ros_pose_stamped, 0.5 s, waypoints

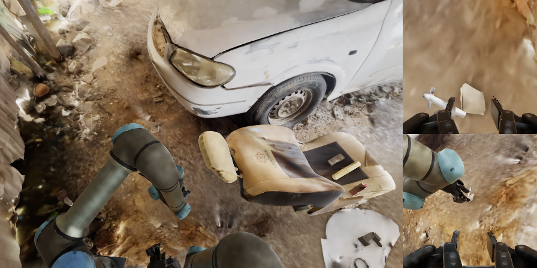R 115 115 205, 65 12 -75, -60 -53 -61, 40. L 437 132 -104, -13 8 -99, -82 55 15, 51. Camera -51 -57 1171, 63 4 -78, 7 -100 0
right_pose: {position: {x: 0.1148, y: 0.1149, z: 0.2053}, orientation: {x: -0.828, y: 0.434, z: -0.279, w: 0.221}}
right_gripper: {position: 0.0397}
left_pose: {position: {x: 0.4368, y: 0.1318, z: -0.1035}, orientation: {x: 0.472, y: -0.878, z: -0.068, w: 0.037}}
left_gripper: {position: 0.0510}

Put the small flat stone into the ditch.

right_pose: {position: {x: 0.1148, y: 0.1150, z: 0.2054}, orientation: {x: -0.828, y: 0.434, z: -0.279, w: 0.221}}
right_gripper: {position: 0.0401}
left_pose: {position: {x: 0.4321, y: 0.1346, z: -0.1334}, orientation: {x: 0.473, y: -0.878, z: -0.067, w: 0.036}}
left_gripper: {position: 0.0509}
